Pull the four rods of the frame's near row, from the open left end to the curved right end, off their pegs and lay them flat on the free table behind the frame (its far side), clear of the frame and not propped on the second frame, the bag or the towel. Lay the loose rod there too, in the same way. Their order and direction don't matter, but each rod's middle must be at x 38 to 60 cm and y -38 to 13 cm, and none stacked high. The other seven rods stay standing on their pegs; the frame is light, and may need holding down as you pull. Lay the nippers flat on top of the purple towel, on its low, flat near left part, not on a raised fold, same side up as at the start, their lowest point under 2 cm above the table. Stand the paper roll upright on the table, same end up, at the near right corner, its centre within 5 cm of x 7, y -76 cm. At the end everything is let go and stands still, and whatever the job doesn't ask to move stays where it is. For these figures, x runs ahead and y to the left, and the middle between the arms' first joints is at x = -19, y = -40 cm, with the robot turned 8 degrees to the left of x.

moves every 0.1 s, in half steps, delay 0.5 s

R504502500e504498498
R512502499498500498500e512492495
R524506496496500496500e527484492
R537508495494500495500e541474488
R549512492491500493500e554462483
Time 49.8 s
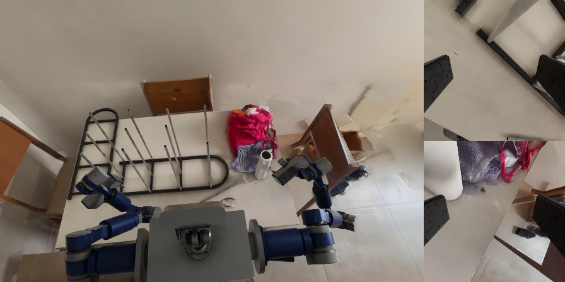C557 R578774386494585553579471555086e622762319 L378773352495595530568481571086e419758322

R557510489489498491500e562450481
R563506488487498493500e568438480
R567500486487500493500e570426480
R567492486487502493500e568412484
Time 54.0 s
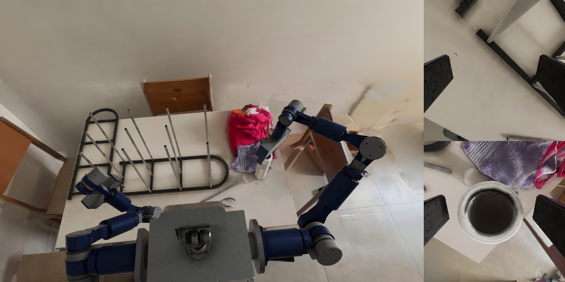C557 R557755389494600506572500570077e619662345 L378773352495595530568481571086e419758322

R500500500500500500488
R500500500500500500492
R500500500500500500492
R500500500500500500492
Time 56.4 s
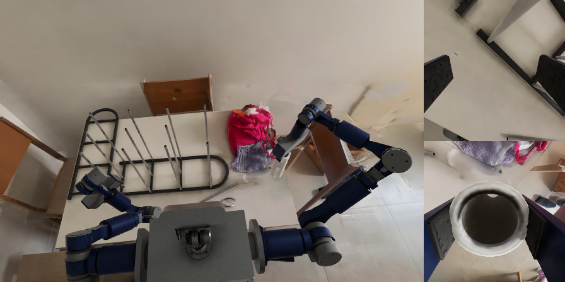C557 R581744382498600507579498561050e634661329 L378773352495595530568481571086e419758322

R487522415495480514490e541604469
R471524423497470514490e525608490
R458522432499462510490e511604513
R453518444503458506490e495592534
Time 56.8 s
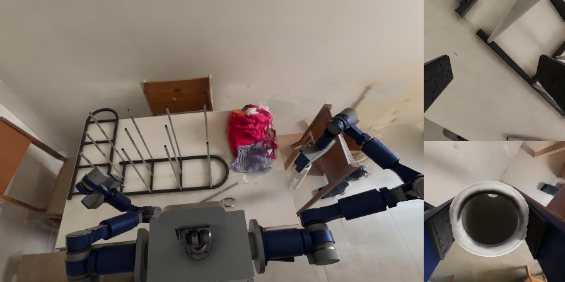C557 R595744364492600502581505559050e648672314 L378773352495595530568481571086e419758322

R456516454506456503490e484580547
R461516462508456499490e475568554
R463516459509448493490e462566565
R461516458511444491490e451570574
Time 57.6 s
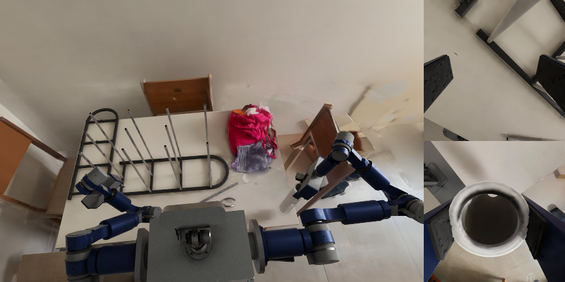C557 R584750342485599498546509588050e654700316 L378773352495595530568481571086e419758322

Re453622552
Re453624552
Re453622552
Re453624552
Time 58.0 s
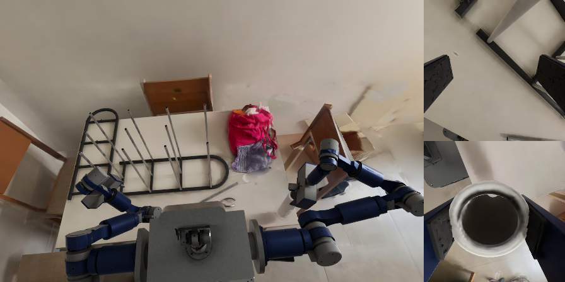C557 R580752337492600501522501598050e652696321 L378773352495595530568481571086e419758322

R500512500
R500524500
R502528500
R500520500
R500514500e505486488
R500512500e505482486
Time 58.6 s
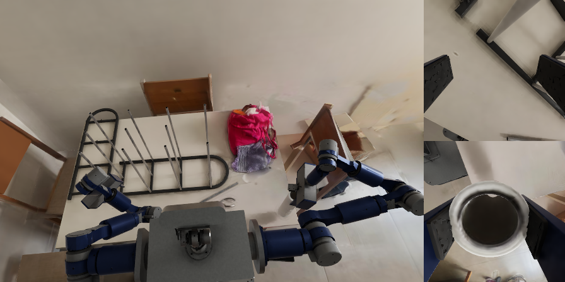C557 R580753337491600501521500598050e652696322 L378773352495595530568481571086e419758322

R500504502502500500514
R500502500500500500513
R500500500500500500505
hold
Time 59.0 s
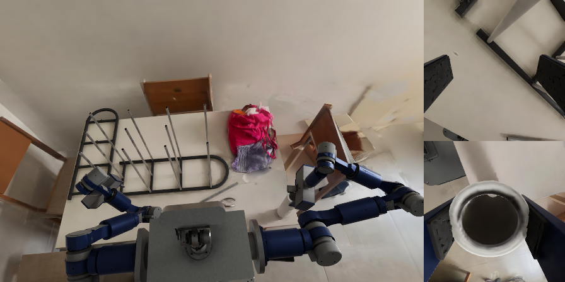C557 R580757337492600501521501598050e653697321 L378773352495595530568481571086e419758322

hold
hold
R500488500500500500524
R500476500500500500524
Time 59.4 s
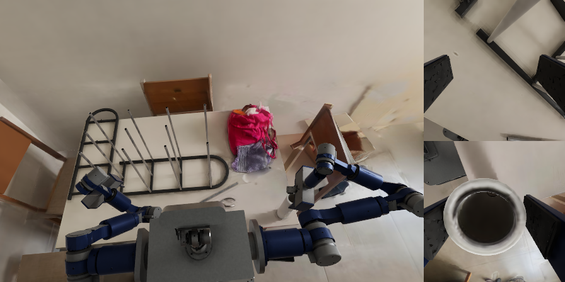C557 R580758337492600501521501598062e653695319 L378773352495595530568481571086e419758322

R500472500500500500508
R500472500e499464490
R500480500e499466488
R500478502
R500474500
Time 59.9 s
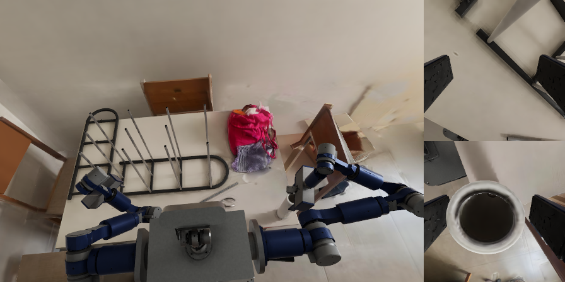C557 R580757337491600501521501598082e653695319 L378773352495595530568481571086e419758322

R500472500
R500472500
R500480500
R500492500
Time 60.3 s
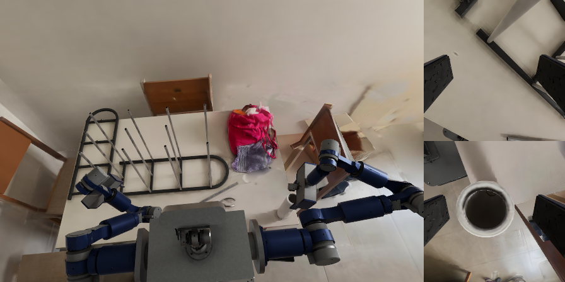C557 R580751337491600501521501598086e653688318 L378773352495595530568481571086e419758322

Re501490494
Re501492494
hold
hold
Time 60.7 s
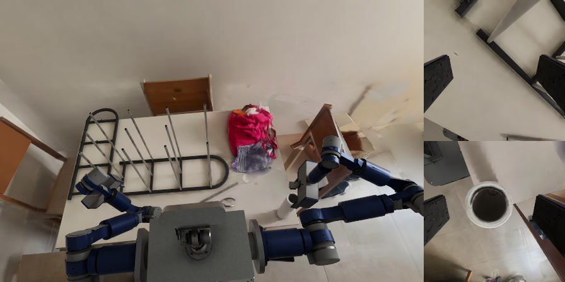C557 R580746337491600501521501598086e652686318 L378773352495595530568481571086e419758322

hold
R500500502500502502500e502504498
R493498507501508508500e507518495
R483496515503514514500e511534491
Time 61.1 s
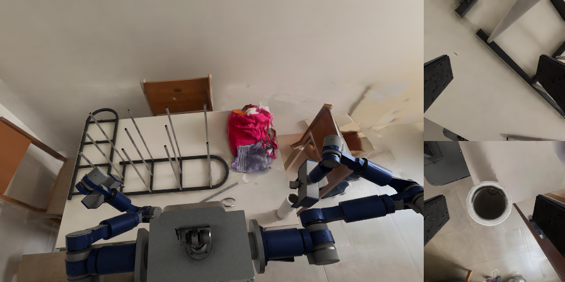C557 R580745337491600501521501598086e652684317 L378773352495595530568481571086e419758322

R474492520504520522500e511552491
R464488525503524530500e511570489
R451482528503524536500e506584497
R441476531502524540500e497592508
R429470530500522544500e484598519
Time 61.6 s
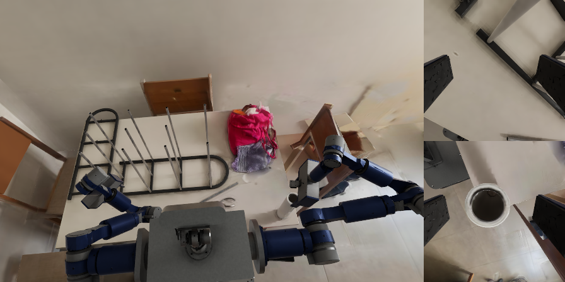C557 R579745338488599502525501597086e653687316 L378773352495595530568481571086e419758322

R419466525496516546500e469604535
R402450521498508546500e451598558
R397444511494502544500e438584569
R392438500494496542500e425570578
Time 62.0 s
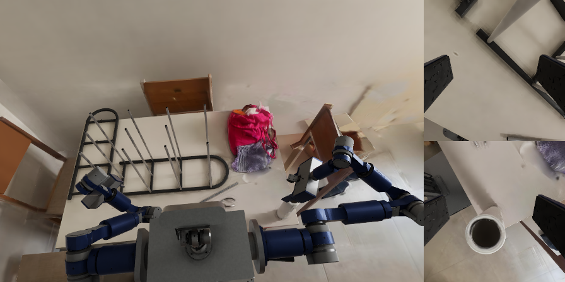C557 R569741345463593510542507590086e654704317 L378773352495595530568481571086e419758322

R391434488493490538500e414554585
R392432474493484530500e404534588
R397434463496482524500e400514586
R406438456496480520500e403502576
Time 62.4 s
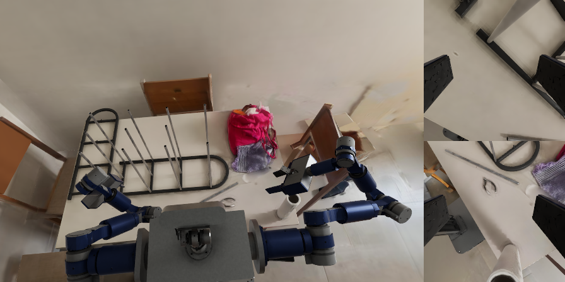C557 R550733348436577510545526585086e645723326 L378773352495595530568481571086e419758322

R418446449499478514500e408490566
R432456448499480508500e417482557
R448468453500484504500e430480544
R463478463502488502500e449482530
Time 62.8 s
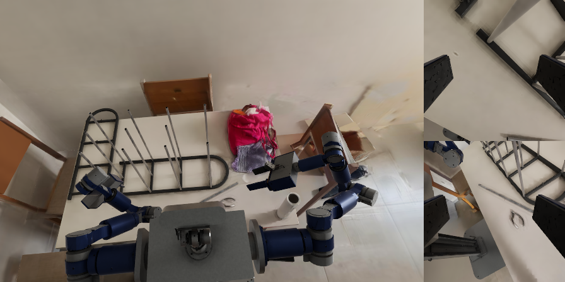C557 R528719344420560500530540587086e627732342 L378773352495595530568481571086e419758322

R478486476502492502500e471488515
R491494491e487496507
hold
hold
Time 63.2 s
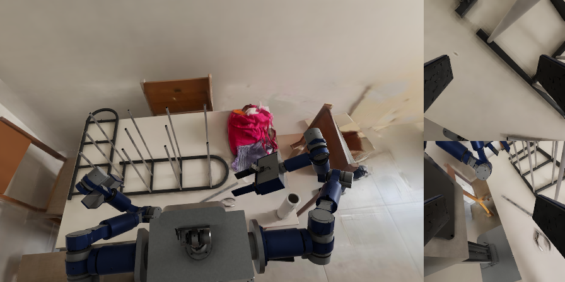C557 R513710334417554488515543589086e612730354 L378773352495595530568481571086e419758322

hold
hold
R494498501e496496504
R481488506496502500500e485486511
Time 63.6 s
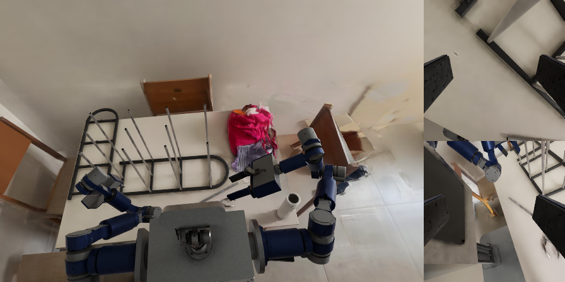C557 R511708331417554486512542590086e606728357 L378773352495595530568481571086e419758322

R463476513494506499500e470472519
R444466517492508499500e458458526
R428464520492510497500e445446529
R414468523493514493500e435432528
R400478523497518490500e427418526
R391490525501522486500e424406519
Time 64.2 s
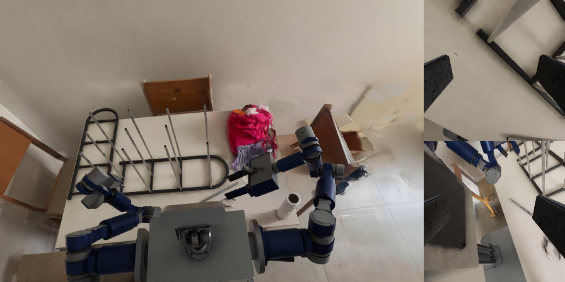C557 R507706333417554486514545588086e602725359 L378773352495595530568481571086e419758322

R389504528508524483500e421398509
R392518537516528479500e420394499
R402526546522532480500e423392487
R413528557530532483500e428396478
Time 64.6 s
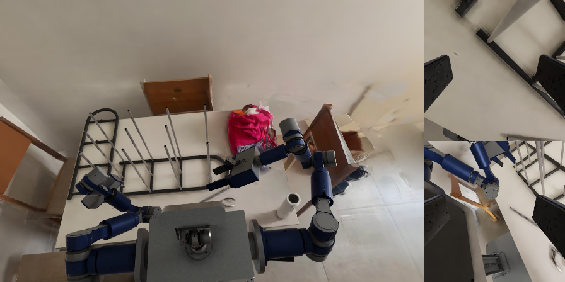C557 R489700338418557493526549583086e590711364 L378773352495595530568481571086e419758322

R428524566535532485500e435404468
R444516571539530489500e441414463
R458506571539526491500e451428464
R470496562535520495500e461442464
